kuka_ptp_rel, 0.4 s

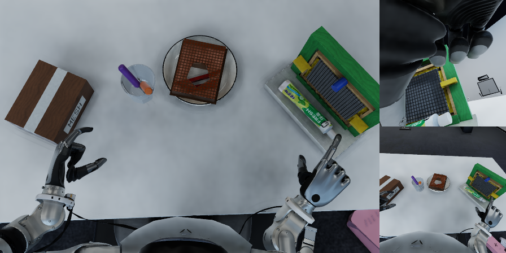R joints 34 -17 6 -26 -56 35 -36, 238 -279 97, 88 -11 -46, -33 55 -76, 81, tips -5 -44 140, -6 -146 132, 13 -74 87, 27 -78 83, 40 -81 75. L joints 22 91 -46 -19 -32 -38 44, 224 196 125, 45 -85 -26, 89 44 11, 58, tips -9 60 137, -10 133 133, 5 79 82, 19 82 79, 34 82 75. Camera 61 -6 947, 25 1 -97, 4 -100 0

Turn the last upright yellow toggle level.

R: PTP_REL {A1 -0.71, A2 -0.26, A3 -0.41, A4 0.90, A5 0.76, A6 -0.50, A7 -0.33}
R: GRIP(83.9)
L: GRIP(59.7)
